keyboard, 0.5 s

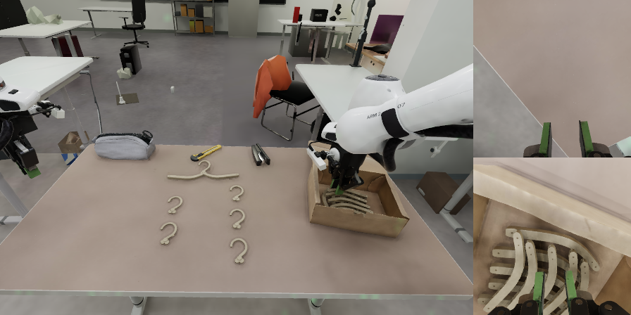R 326 506 524, 0 100 1, -25 -1 97, 18. L -503 394 447, 0 100 0, 86 0 -50, 29. Camera 577, 2 60 80, 100 -3 0

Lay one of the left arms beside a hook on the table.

R> a2 f34 s1 L> x1
